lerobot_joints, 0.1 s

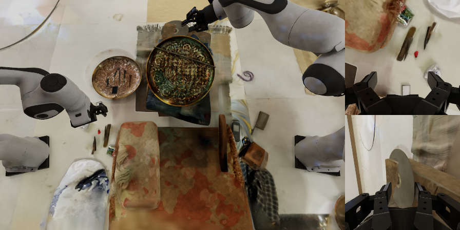R joints -25 41 -18 -77 79 131 -51, 578 -84 286, 0 82 -57, -1 -57 -82, 40. L joints 13 -17 -4 -157 -2 140 48, 140 350 183, 0 0 -100, -34 94 0, 85. Camera -154 -23 1017, 34 1 -94, 0 -100 -1
{"right_j1.pos": -25.2, "right_j2.pos": 41.3, "right_j3.pos": -18.2, "right_j4.pos": -76.8, "right_j5.pos": 78.9, "right_j6.pos": 131.1, "right_j7.pos": -50.8, "right_grip.pos": 47, "left_j1.pos": 12.6, "left_j2.pos": -16.8, "left_j3.pos": -3.8, "left_j4.pos": -156.7, "left_j5.pos": -1.6, "left_j6.pos": 139.7, "left_j7.pos": 47.8, "left_grip.pos": 100}

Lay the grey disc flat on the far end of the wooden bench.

{"right_j1.pos": -25.9, "right_j2.pos": 39.4, "right_j3.pos": -18.1, "right_j4.pos": -80.0, "right_j5.pos": 79.7, "right_j6.pos": 130.7, "right_j7.pos": -53.2, "right_grip.pos": 47, "left_j1.pos": 12.6, "left_j2.pos": -16.8, "left_j3.pos": -3.8, "left_j4.pos": -156.7, "left_j5.pos": -1.6, "left_j6.pos": 139.7, "left_j7.pos": 47.8, "left_grip.pos": 100}
